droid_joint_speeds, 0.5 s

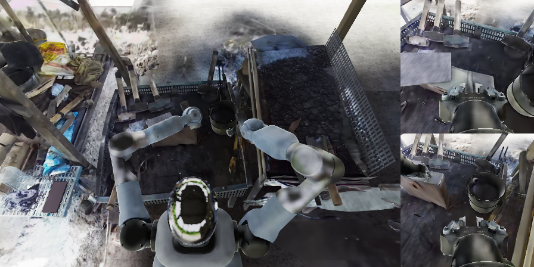R joints -86 -62 46 107 140 -21 2, 574 -178 788, 54 22 -81, 43 -90 4, 29. L joints 139 71 -110 -75 -155 4 -78, 686 82 726, 53 19 -82, 40 -92 4, 27. Camera -143 -20 1816, 56 0 -83, 1 -100 0

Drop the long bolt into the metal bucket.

[-0.17, -0.09, 0.07, -0.04, -0.18, 0.05, -0.13, 0.73, -0.09, -0.18, -0.05, -0.21, -0.08, 0.06, -0.05, 0.73]
